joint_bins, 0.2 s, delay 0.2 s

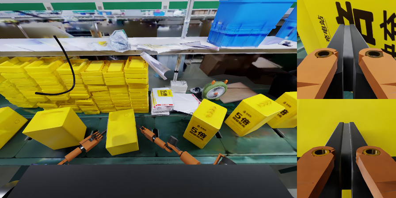R joints 123 -94 -140 -38 -17 -20 125, 521 103 116, 65 74 -17, -7 -16 -98, 0. L joints -66 -64 107 -85 25 -26 -29, 468 364 134, 80 -54 -26, -58 -81 -12, 0. Torso joints 86. Base. Camera 54 0 921, 71 1 -70, 0 -100 -1

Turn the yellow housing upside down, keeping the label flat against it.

130 128 126 131 128 123 129 0 127 128 128 130 128 127 129 0 128 128 128 128
